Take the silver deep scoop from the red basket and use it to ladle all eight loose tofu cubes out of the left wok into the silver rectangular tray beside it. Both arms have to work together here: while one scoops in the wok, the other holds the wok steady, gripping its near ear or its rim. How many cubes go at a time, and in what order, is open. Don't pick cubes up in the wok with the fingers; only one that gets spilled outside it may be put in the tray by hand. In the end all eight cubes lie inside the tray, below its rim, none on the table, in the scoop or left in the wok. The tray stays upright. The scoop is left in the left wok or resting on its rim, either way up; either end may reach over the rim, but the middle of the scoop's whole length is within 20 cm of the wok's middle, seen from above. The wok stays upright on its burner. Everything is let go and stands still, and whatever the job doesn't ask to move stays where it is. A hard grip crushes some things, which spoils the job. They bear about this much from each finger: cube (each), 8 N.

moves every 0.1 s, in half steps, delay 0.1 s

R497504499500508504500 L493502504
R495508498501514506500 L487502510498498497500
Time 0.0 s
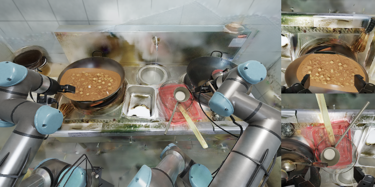C550 R588638365499589546400501497087 L400633361499586550400501495087

R487522498504536519500 L469506522495496491500
R482534496506554527500 L451510535493496488500
R475550496508578539491 L424514552489492481490
R468560495510598547491 L404518565485490477490
R463568495512610555487 L384522576483488473484
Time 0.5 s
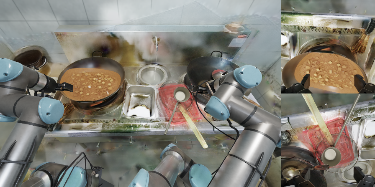C550 R586642365500588548402490518087 L395635364502588547400506493087

R460574495513618559487 L373524585481488470485
R459576493514622561490 L366526589481488467488
R459576493512624562491 L361528592481488467489
R459578493513622564490 L358528591480486465489
R459578493514622566491 L358528591480486465489
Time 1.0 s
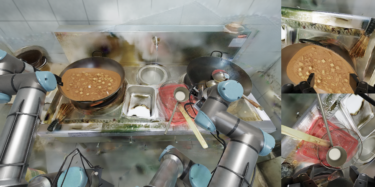C550 R580653364505585552437462568072 L377639377513591539403520485069

R459580493515620567490 L358528591480486465488
R460580495516620569491 L358528591480486465489
R460580495518620570490 L363532591480486468487
R461580496519618572491 L369534589480486468488
R461582496520616573491 L382542584482488471490
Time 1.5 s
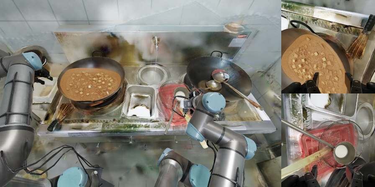C550 R574665363509584554505445583060 L356643391527591530409535476055

R461582499523616574492 L396548581483490473490
R461582499524614576491 L417558574486490476500
R462584501527614577492 L433566569488492479500
R462584501528612578491 L456576564490494483500
R464586502531612579491 L472582557492494486500
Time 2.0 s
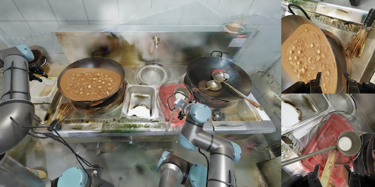C550 R568677363511580559570452553050 L342650403538589524417544467045

R464586502531610579491 L484582550494496490500
R464586502533610580491 L493578545495496491500
R464582502531606576490 L495566537496498493500
R466578501529600573491 L499558531497498495500
R470566500525586562493 L501544522
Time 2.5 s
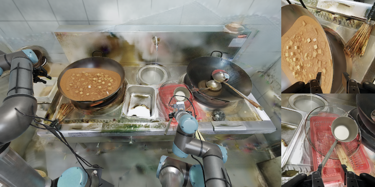C550 R563690364514575564599484497039 L339662410542588522420548464045

R475558500521574555494 L503530517
R481544499516556541500 L501520511
R486532499512542530500 L501512506
R492520498508528518500 L502508503
R495512498504516511500 L501504502
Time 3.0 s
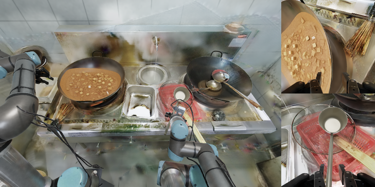C550 R559698364518573566591512461033 L339666412543587522421548463045

R497506499503508505500
R500504500
hold
hold
hold
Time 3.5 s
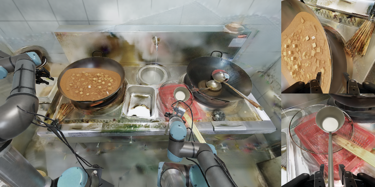C550 R559699364519572566589516457033 L339666412543587522421549463045

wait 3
R500504504
R501508506 L500500500
R506528524499502498500 L507516505
R512548537498502497500 L517534509
R517570555497504495500 L526554513
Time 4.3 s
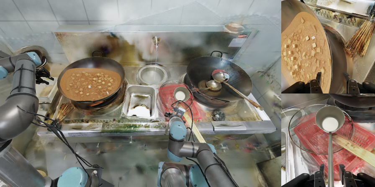C550 R559701365520572566589515457033 L339667412543587522421549463045

R521586566497504495500 L534570515
R522590572 L537572516
R524588576 L537570516
R522576568499502498495 L530558513
R522566559500500500495 L525548511
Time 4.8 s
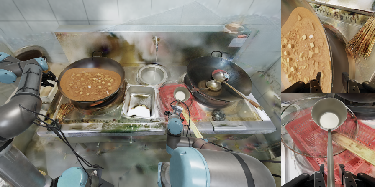C550 R562713374522573565588513455033 L344677415543587522421549463045

R516550546500500500493 L518534508
R512536534 L512524505
R507522521 L508516502
R502512512 L505510502
R502506508500500500473 L503506501500500500460
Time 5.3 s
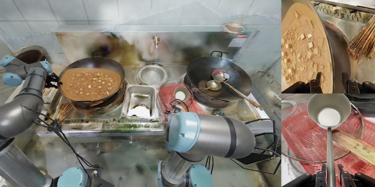C550 R565720381523573564588512455026 L346681416543587522421549463045

R501502506500500500474 L503504501500500500460
R500500504500500500474 L502504499500500500460
R500500504 L500502500
R499500503500500500484 L500502500500500500470
R499500503500500500484 L500500500500500500484
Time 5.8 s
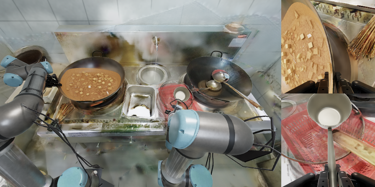C550 R565721381523573564588512455016 L347682416543587522421549463012

R498500501500500500484 L500500500500500500492
L500500500500500500492
L500500500500500500492
hold
R500492500
R498486501
R493458508
R490432515
R483404519503494494490
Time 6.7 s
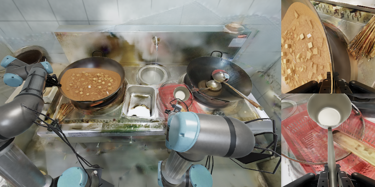C550 R565719382523573564588512455016 L347682416543587522421548463008

R476384518503488489490
R469372515506474478490
R465366511507462468490
R462368510509450458490
R460372511509442451490
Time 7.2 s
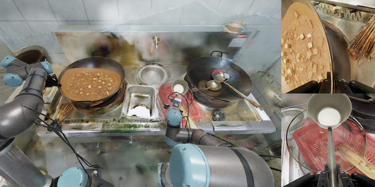C550 R561703384522570567593506463016 L347682416543587522421548463008

R459384516511436446490
R457394522511430441490
R455406534512424436490
R454416544515420432490
R449416561516416429490
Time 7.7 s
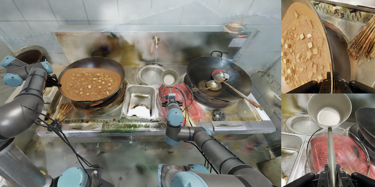C550 R554686387516561577598480496016 L347682416543587522421548463008

R444414572516414427490
R438408585516412427490
R433402597516412427490
R424394609516412427490
R418390619516412427490
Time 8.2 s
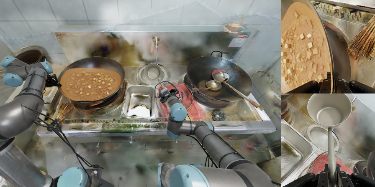C550 R546673398500552585576445534016 L347682416543587522421548463008

R408386627515412425490
R401384634515412425490
R387382639515412425490
R376382643515412428490
R361382644515412428490
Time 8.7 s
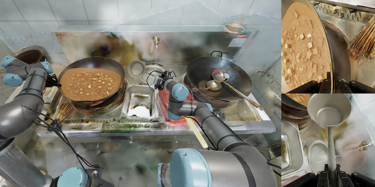C550 R532656418480550584528420554016 L347682416543587522421548463008

R347384645515412428490
R326392639516414429490
R308402632514416430490
R285422623514420435490
R269440616513424438490
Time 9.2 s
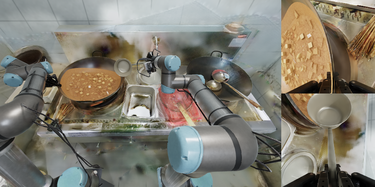C550 R508640440463555575473417548016 L347682416543587522421548463008

R261462602513430442490
R257480590511434446490
R280492573510444453490
R306500558508452461490
R353504541507466471490
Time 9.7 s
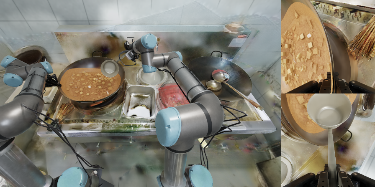C550 R473634455456563563435428526016 L347682416543587522421548463008

R396504526504476479490
R435504516502486487490
R464502509501492493490
R482500505
R493500504
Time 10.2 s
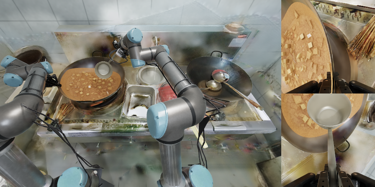C550 R458634459455567559426435516016 L347682416543587522421548463008

hold
hold
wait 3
R488494500505494497490
R476490502508486493490
R438476500520468482490
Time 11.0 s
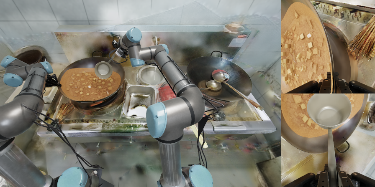C550 R457634460455567559425436515016 L347682416543587522421548463008

R403464499529452474490
R368456485542436465490
R340450473554422458490
R328450450564416455490
R322454432570412454490
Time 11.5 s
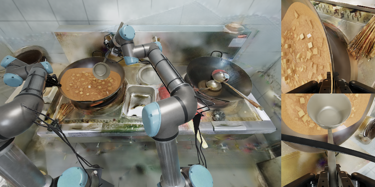C550 R442629459449564557416448484016 L347682416543587522421548463008

R328466418574412456490
R334476407578412459490
R343492400580414462490
R350504396582416466490
R363526398584418469490
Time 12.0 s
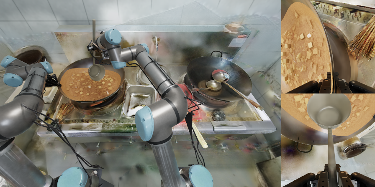C550 R416624447437555554428483433016 L347682416543587522421548463008

R373542404583418472490
R386560415585418475490
R398576424584418478490
R415590435583420485490
R430600445584422490490
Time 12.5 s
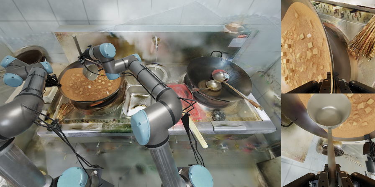C550 R397630434422544545464527411016 L347682416543587522421548463008

R452604458573434496490
R469604469564444501490
R488598482547462506490
R498590488532474507490
R503574494518486508490
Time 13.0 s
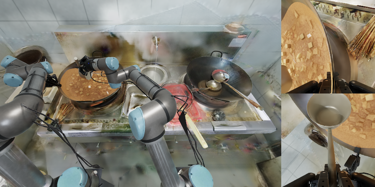C550 R390645428410532530493559419016 L347682416543587522421548463008

R507560496509492509490
R510544497504502507490
R512532498502508503490
R512522498501522502490
R512516498500534500490
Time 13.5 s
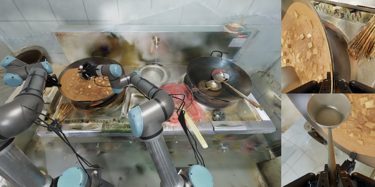C550 R391654427408526529494563423016 L347682416543587522421548463008

R517506493500546500490
R524498489501554502490
R536498482501556502490
R548498475501552502490
R562496468501542502490
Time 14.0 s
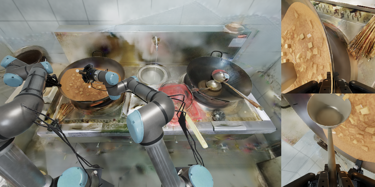C550 R393656426417527549476563426016 L347682416543587522421548463008

R574496461501532502490
R587498456500518500490
R598498450500508500490
R612498446500492500490
R625498444500480500490
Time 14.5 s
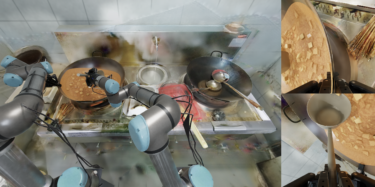C550 R404656421425527561466563431016 L347682416543587522421548463008

R626498448501470502490
R624498451501464502490
R607498461499462498490
R588498469500464496490
R565496457498470492490
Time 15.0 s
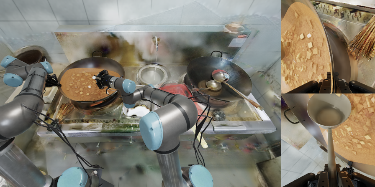C550 R422657414417527549477563426016 L347682416543587522421548463008

R549498440498474492490
R541498468497482490490
R538498499499488489490
R539500533499492489490
R538500556499494489490
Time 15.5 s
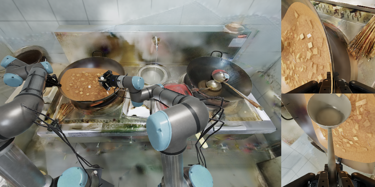C550 R430657409413531538489563423016 L347682416543587522421548463008

R533498530499496489490
R524498494499498489490
R516502459498500488490
R509498433499500489490
R515494462498500488490
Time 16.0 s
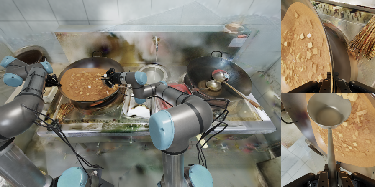C550 R434657412414537536494563423016 L347682416543587522421548463008

R523488496498500488490
R531480531500500491490
R538474556499500494490
R536468528
R535466492
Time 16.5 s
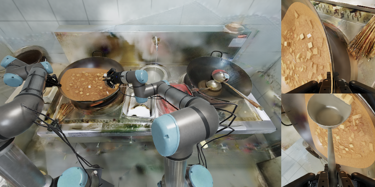C550 R438656411416542536498562422016 L347682416543587522421548463008

R524474477
R516480475
R511490482
R506494490
R503496494
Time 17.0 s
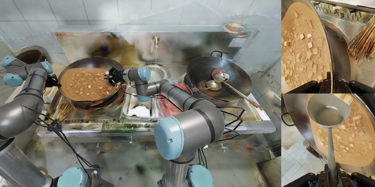C550 R441652410417542536498562422016 L347682416543587522421548463008

R503496496
R501498497
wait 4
R521490497501498506490
R543480494500496512490
R570458495495498524490
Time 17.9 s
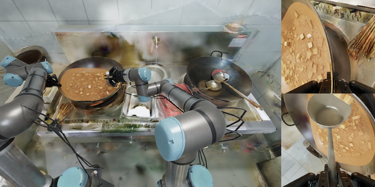C550 R442652409416542536498562422016 L347682416543587522421548463008

R590440498489500534490
R607424502481500543490
R618414505475500549490
R603416511469500543490
R586420514467500535490
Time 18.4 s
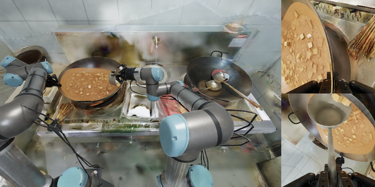C550 R455642410410528533487555418016 L347682416543587522421548463008

R558442530466500521490
R538460543465500511490
R508476546465500499490
R484488546464500493490
R456496541462500482490
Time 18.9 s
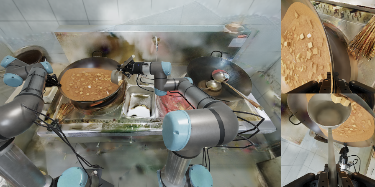C550 R463634414407524529482538409016 L347682416543587522421548463008

R435504536461500476490
R420506549461502467490
R410510564460502461490
R399514577458504453490
R389520585458506446490
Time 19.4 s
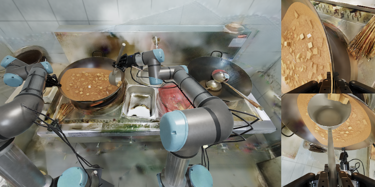C550 R454634422412541523485521403016 L347682416543587522421548463008

R376526544478502437490
R365532500498494428490
R364554441532478418490
R364572397559460412490
R393602365578438410490
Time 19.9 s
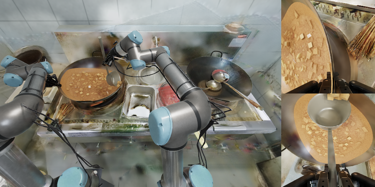C550 R435638426431570519492518402016 L347682416543587522421548463008

R421626347588422412490
R463634351587412422490
R498630361583408431490
R519606391565422445490
R528584418550436458490
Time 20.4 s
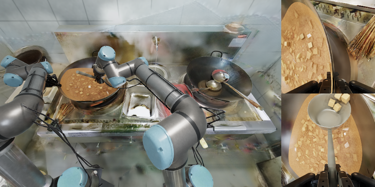C550 R425656405455584531543550425016 L347682416543587522421548463008

R524556448533458473490
R517534470519474485490
R509518483509486492490
R505508493505492497490
R503502496
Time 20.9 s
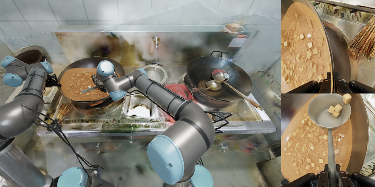C550 R428665397460584536564554446016 L347682416543587522421548463008

hold
hold
hold
hold
hold
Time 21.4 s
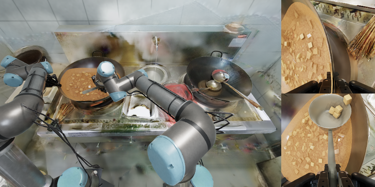C550 R428665397459584536566554447016 L347682416543587522421548463008

hold
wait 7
R513492515499500507490
R529482532500500516490
R551468529503500537490
R566458520503500555490
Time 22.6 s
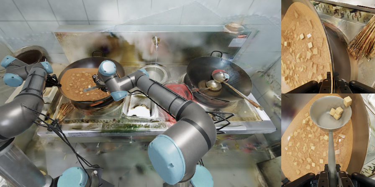C550 R429664398457583536564556447016 L347682416543587522421548463008

R586452509504500573490
R600448499505500587490
R614452487505502596490
R623456475504502601490
R623462482501502596490
